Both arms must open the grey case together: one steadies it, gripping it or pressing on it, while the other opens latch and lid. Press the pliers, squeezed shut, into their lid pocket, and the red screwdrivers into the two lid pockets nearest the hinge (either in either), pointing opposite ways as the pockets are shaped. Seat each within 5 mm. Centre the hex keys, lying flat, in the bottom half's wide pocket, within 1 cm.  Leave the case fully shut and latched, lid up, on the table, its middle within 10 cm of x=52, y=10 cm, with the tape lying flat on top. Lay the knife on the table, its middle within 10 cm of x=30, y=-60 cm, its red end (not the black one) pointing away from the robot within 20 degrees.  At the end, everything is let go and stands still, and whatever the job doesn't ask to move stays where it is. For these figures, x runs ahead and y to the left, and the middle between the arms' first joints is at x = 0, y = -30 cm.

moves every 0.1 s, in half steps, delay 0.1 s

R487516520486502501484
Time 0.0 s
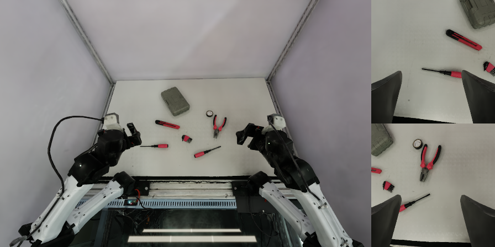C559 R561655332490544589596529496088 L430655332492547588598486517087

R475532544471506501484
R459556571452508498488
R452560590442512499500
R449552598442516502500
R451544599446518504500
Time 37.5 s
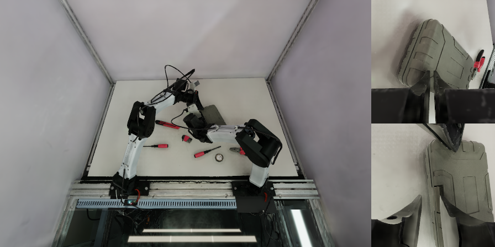C559 R514698375504553585589459521027 L519696396584552514552427455004

R455526451477488502500 L486552496492494514500
R457508440475486506500 L486550496492494514500
R470482430477488511500 L486552496492494514500
R496454430481492512500 L486552496492494514500
R530414455498508522500 L486552496492494514500
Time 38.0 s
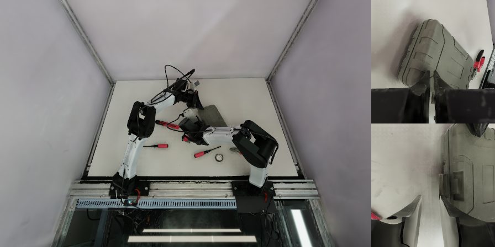C559 R511703366503562579586458529027 L519696396584552514552427455004

R542384474510518537500 L484554495489494514500
R552386480516526543500 L482530491488494516500
R566398484516530543500 L479506489486494515500
R572426483517544537500 L477464491491496515500
R572442483518554532500 L477424495494496513500
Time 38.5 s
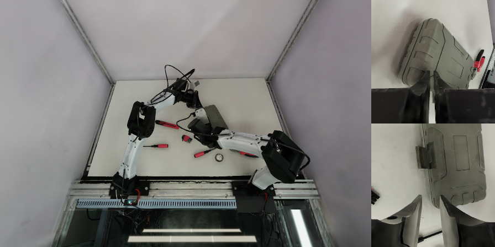C559 R522691357503562578594471519027 L519696396583554513554428457004

R548464487519554523500 L479408492518502509500
R531480491517548515500 L486392492541508502500
R512478500514532511500 L487406483560514497500
R499474509514518508500 L492410479572518493500
R491464515514508508500 L497418482582520489500
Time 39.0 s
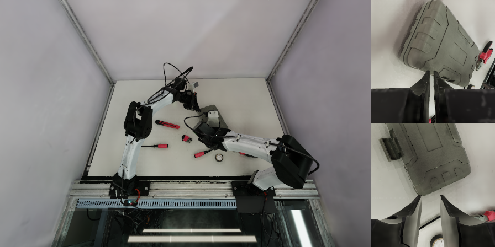C559 R532691353519562576597477494027 L513695391578561513558435452004

R485456521516504508500 L506430483586522490500
R485456521516502508500 L509436482586524490500
R484456523516502508500 L509436485586524490500
R482456522516502508500 L509430489587522488500
R482458522515502509500 L509428489588522486500
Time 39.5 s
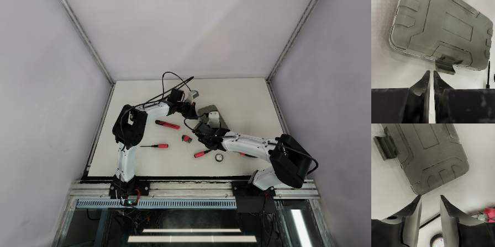C559 R532691353522561576597477491027 L510699379581555520548459423004

R481462519514500508500 L508430486587522485500
R487472513509500508500 L509432485586522487500
R493482507506500506500 L509436489571518487500
R495490504 L510438492561514488500
R497496501 L512430507546508486500
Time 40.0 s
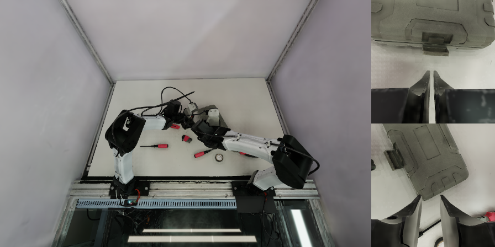C559 R530687355520557579598481489027 L509702371584549524536484408004

L514426516536504487500
L515422521527500486500
L513424520523500486500
L513426517520500487500
L514428516519500488500
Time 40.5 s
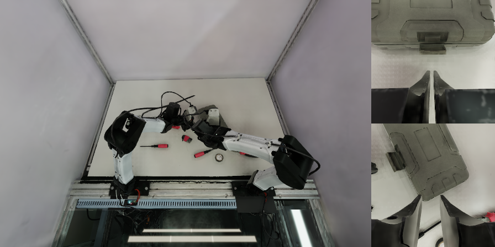C559 R530686355520557580598482489027 L509702370585545526533493406004

L510434514516500489500
L508454510511498493500
L506478506505498496500
hold
L500508500
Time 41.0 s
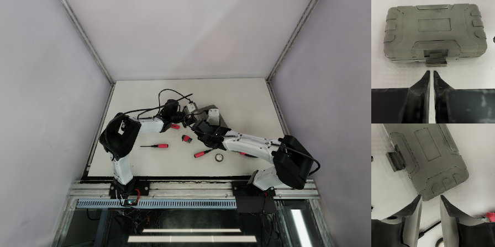C559 R530686355520557580598482489027 L510692372587538530533500406004

L500508500
L500508500
L500508500
L500508500
L501508498
L501506498
L500506500
L500506500
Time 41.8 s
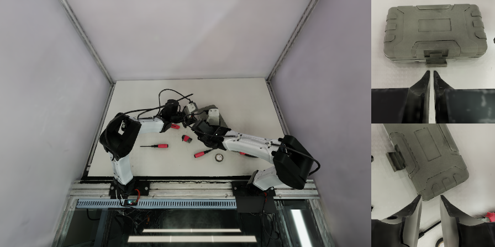C559 R530686355520557580598482489027 L510692372587538531533499406004

L500506500
L500506500
L500506500
L500504500
hold
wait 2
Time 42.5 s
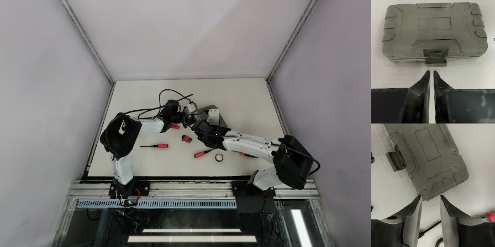C559 R530686355520557580598482489027 L510693372587539530533499406004

R499506502500498500540 L506504501500500500540
R497512501501498503540 L511510505501500498540
R499524502501496503540 L520520505503500499540
R501534503501496503524 L525522509504498498520
R508548502500496500519 L530520512507498497516
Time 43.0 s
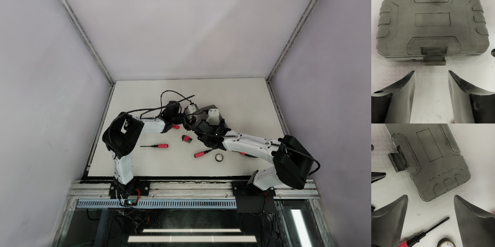C559 R529687355518557580598483489074 L511697372587541529533497406051

R511554505500498500509 L533514515508498495506
R512560507 L529506518508498495500
R515566509 L526502516508498495500
R521566508498500496500 L515494514508498495500
R525560506497502493500 L512488512508498495500
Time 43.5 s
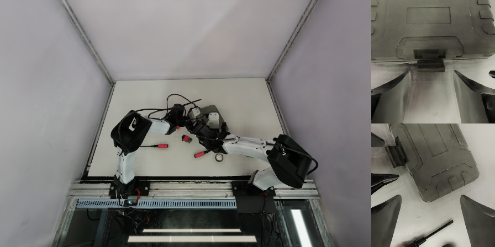C559 R530695355516557581598484492088 L516703372586542529533497406062

R520542505 L507484511506498494500
R516530505 L507484511506498494500
R516522505 L505484510506498494500
R518522502 L506486509507498497500
R519524500496502495500 L505488508505500496500
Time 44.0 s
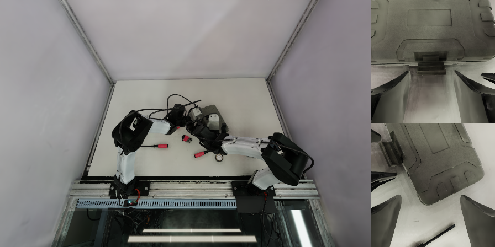C559 R531698356516556581598484492088 L516702373586540530534498406062

R517522499496502495500 L504490505
R510514499 L502492504
R502506501 L502496501
hold
hold
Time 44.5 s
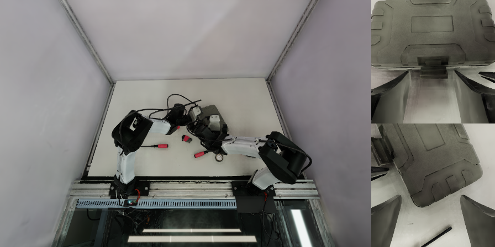C559 R533701356518557580598482491088 L517701373587539531534499406062

hold
hold
hold
L498502499500500500460
L499502497500500500460
L499502497500500500460
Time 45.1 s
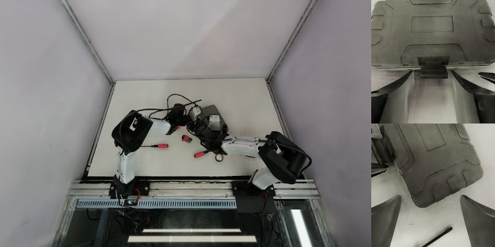C559 R533701356518557580598482491088 L517701373587539531534499406040

L498502499499500502461
L498502499500500500461
L498502499499500502461
R501500498
R500500500
R507498504500498500500 L500504500
R515498509 L500506500
R530498516 L500510500
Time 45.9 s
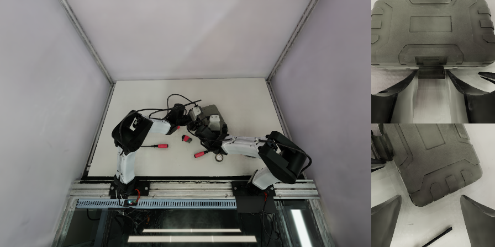C559 R534701356518558580598481491088 L517701373587539531534499406040

R536492522 L500512500
R536486522 L500514500
R541484521506500499500 L499516497
R540484515505504491500 L498516496
R538484511506506490500 L496516495
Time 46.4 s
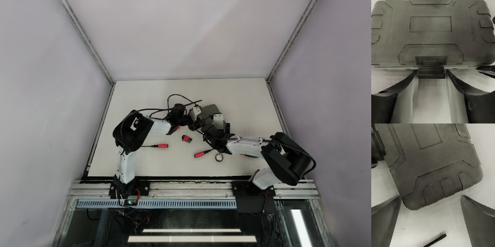C559 R536703358511561578599486496089 L518701374587537532535499406040

R540470508506508487500 L494516494
R545456507504510486500 L495516492
R549434509504510486500 L495516492
R551414513507510485500 L494518491
R551396524510510487500 L489520495497500505490
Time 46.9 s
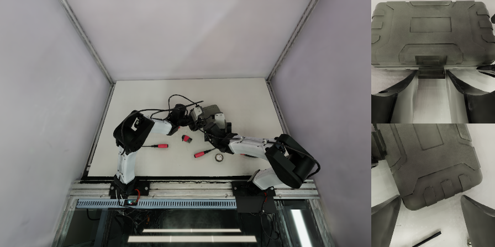C559 R538701357511563577599485498089 L519700373588536531533499406040

R552386534512510488500 L483524497496498507490
R552396537514514490500 L485524498496498507490
R551408536515516491500 L486520496497500505490
R546434528514516490500 L489520491495502504490
R542448523514514490500 L491518488495502504490
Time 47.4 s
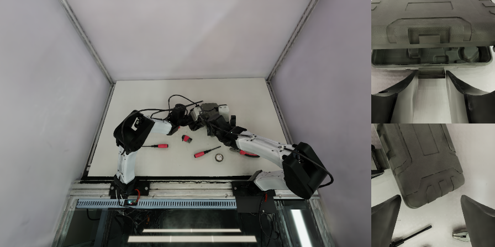C559 R540689359509563577599487499089 L519701374587537532535500406040

R540458522512514488500 L493516489495502504490
R539460521514514490500 L493516489495502504490
R539460521514514490500 L493516489495502504490
R539460521515516488500 L493516489495502504490
R540460520514516490500 L493516489495502504490
R540460520514516490500 L493516489495502504490
R522456518519506481500 L493516489495502504490
R505450515526498474500 L493516489495502504490
R479450508535484463500 L493516489495502504490
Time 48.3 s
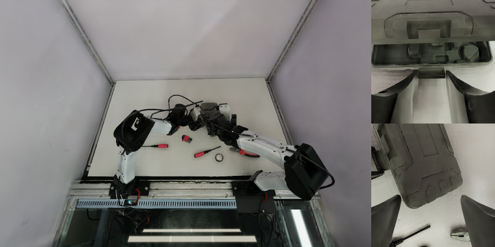C559 R540688360509562578599486500089 L519701374587537532534501406040

R455454500541472457500 L493516489495502504490
R448486496541464452500 L495514490
R451516496536458449500 L495514490
R486524519526468457500 L495514490
R513512541519478469500 L495514490
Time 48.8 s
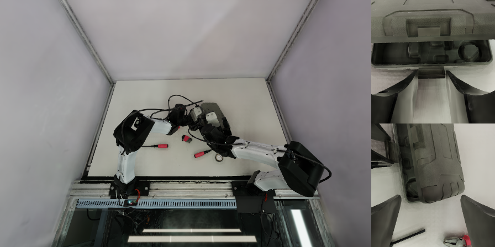C559 R534691357506549587589458517089 L518701374587537532534501406040

R527490559517488484500 L495512490
R538486564512492491500 L495510492
R533480546503494495500 L497510493
R525468527497496498500 L497510493
R518448520493502507500 L495510492
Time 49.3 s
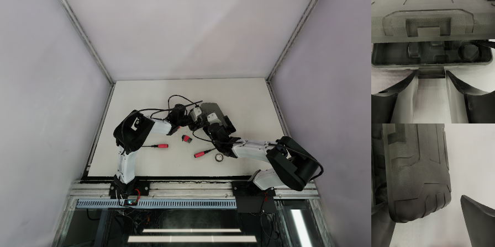C559 R544695364510546588581445520089 L518701374587537532534501406040

R519430519491508515500 L497510493
R540416527487526532500 L497510493
R556416527482540548500 L497510493
R573428531479550557500 L497510493
R578442529475554560500 L497510493
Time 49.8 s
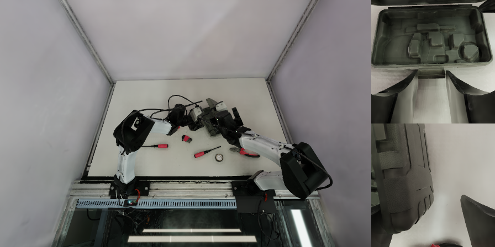C559 R553686368515556581589456514089 L518701374587537532534501406040

R582466531473546551500 L497510493
R578482537471536543500 L497510493
R572508540471524532500 L497510493
R569518547475516525500 L497510493
R556532546481508519500 L497510493
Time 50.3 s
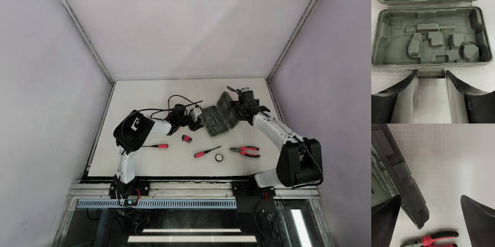C559 R574684375522575562597478492089 L518701374587537532534501406040

R546538547485504517500 L497510493
R532542543490498513500 L497510493
R522542544494496510500 L497510493
R513536541499494509500 L497510493
R507530542505494508500 L497510493
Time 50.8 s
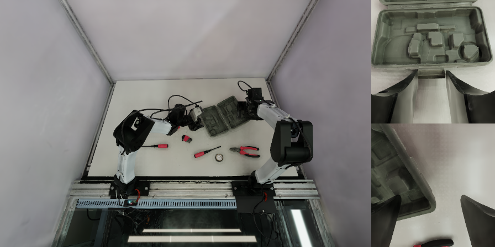C559 R584698377520586547598484488089 L518701374587537532534501406040

R500516542511496505500 L497510493
R496506540513496501500 L497510493
R493502534513496501500 L497510493
R494504525511496502500 L497510493
R494504525511496502500 L497510493
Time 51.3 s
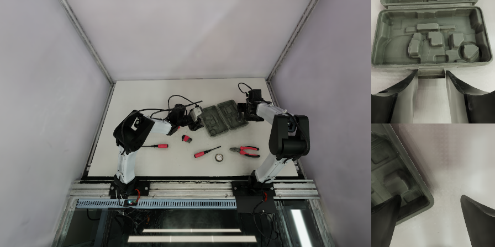C559 R586703379518588545598485489088 L518701374587537532534501406040

R493502526511498502500 L497510493
R491502525511498502500 L497510493
R491502525511498502500 L497510493
R491502525511498502500 L497510493
R491502525511498502500 L498510492
R491500525511498502500 L498510492
R491502525511498502500 L497510493
R493496524510498504462 L496512491494500501521
R494490522508498502462 L496514491493500503521
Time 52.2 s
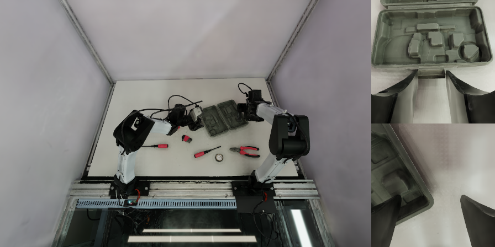C559 R586704379518587545598485489083 L518701374587537532534501406040

R493482519508498502473 L487492487491498504520
R493470515506498501500 L492442502
R493462515506498501500 L480396506501492494500
R492452516506498501500 L465364504502486492500
R493442519508498502500 L440348503504470493500
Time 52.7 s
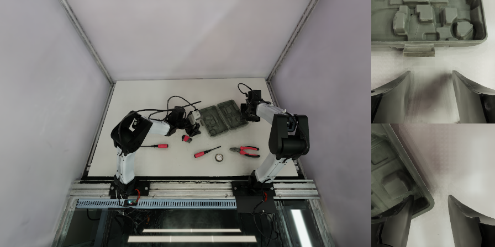C559 R586704379518588544598485490051 L512706367583549526533493406059

R494434522511498502500 L421346503504458493500
R492432521511498502500 L385372488498440499500
R493430519511498502500 L355396479490426505500
R493426519512498503500 L336412469485416509500
R493424519513498501500 L329412465484412511500
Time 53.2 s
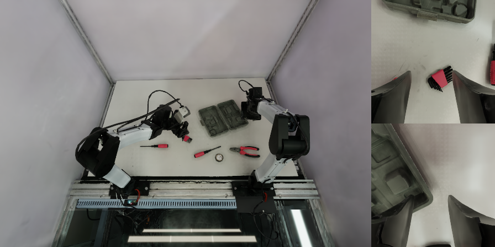C559 R586700379518588543598485490051 L491690358571557540555489417059

R494426517513498501500 L325414463485412512500
R494426517512498503500 L324422457483412513500
R494426517512498503500 L322428454482412515500
R494426517511498502500 L322430449482412515500
R488422516512496503500 L325420453483414516500
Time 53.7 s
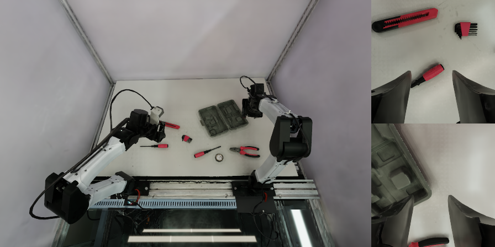C559 R586695380517588544598486490051 L457681345539573556588489453059

R485420517512494503500 L329402458489416514500
R425430496515472507500 L330394463494418513500
R367442479515448509500 L328398462495420516500
R319454459513430513500 L354408474502432515500
R291468446510420514500 L379416487508446514500
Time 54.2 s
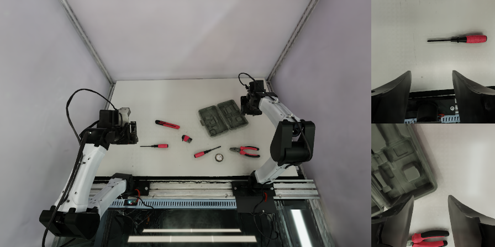C559 R577688378511587548599487500051 L425671333503586551600495503059

R297478445509420515500 L426432509516468512500
R305482446509422515500 L455440527521482511500
R304480448508424517500 L477444537526492511500
R302476448510422518500 L482444545529494511500
R300474447512422519500 L482442548530494509500
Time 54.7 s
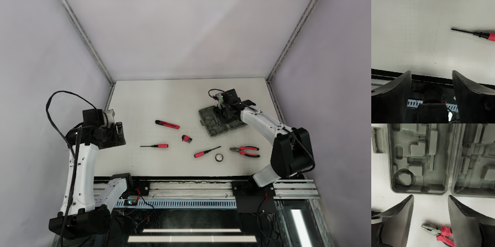C559 R540688366482587545588494547051 L415668327493589545598498519059

R298476446511422521500 L481442550531494510500
R296478450509422520500 L481442550531494510500
R292476452508420521500 L482446548530494509500
R288468452509420524500 L486460541524494507500
R288466447509420524500 L490474531518496504500
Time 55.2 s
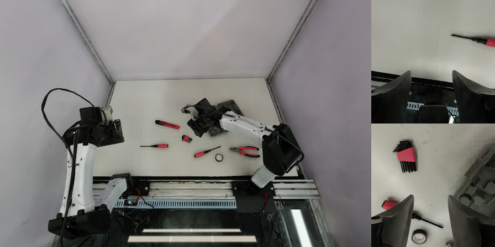C559 R506689353459586530557499582051 L413664330490586550598500520059

R289464443507418523500 L495488520511496502500
R289466438506418525500 L497494512507498500500
R306478441505424522500 L501498506
R327490441504432521500
R387506454501454514500 L504502498
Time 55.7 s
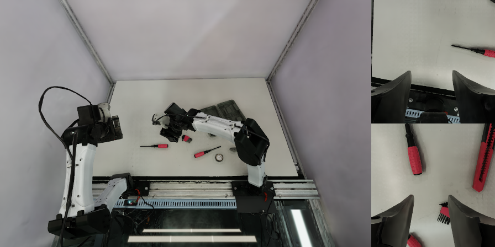C559 R470689345442581509515500599051 L412661333488582555598500522059

R438516467499472509500 L504502498
R471502478499484509500 L502502497
R477486488501490510500 L502502497
R477484488501490510500 L502502497
R480484487501492510500 L502502497
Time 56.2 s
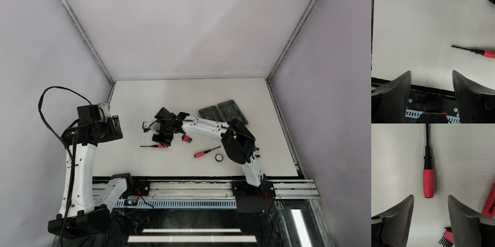C559 R461694341440580501502500600051 L412661333488582556598500522059

R480484487501492510500 L500502496
R480484487499492509500 L499502497
R482486487499492509500 L499502497
R487488490499494506500 L500504496
R491490495 L500504496
